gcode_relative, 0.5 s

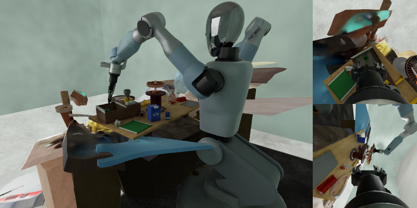R 358 -269 843, 59 77 -24, -4 32 95, 65. L 621 284 744, 19 17 -97, 77 -64 4, 63. Camera -327 901 1052, 63 -72 -29, -75 -66 -1

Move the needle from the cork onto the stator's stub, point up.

T1 G91 G1 X0.0 Y0.0 Z0.0 A0.0 B0.0 C0.0 S65.3
T2 G91 G1 X2.3 Y6.1 Z-2.6 A1.9 B1.3 C0.3 S63.1
